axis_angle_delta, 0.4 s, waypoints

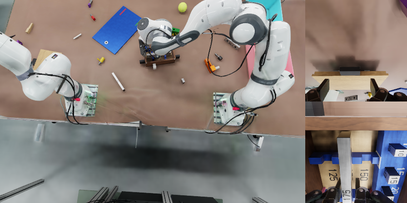R 332 -11 35, 8 -28 -96, 98 21 2, 23. L 224 920 87, -10 -70 -71, 99 -13 0, 73. Camera -246 9 1035, 22 1 -98, 6 -100 0

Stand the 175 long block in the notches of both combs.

right position: -0.2 -0.1 -0.2; gripper: 2.8
left position: 0.0 0.0 0.0; gripper: 7.4
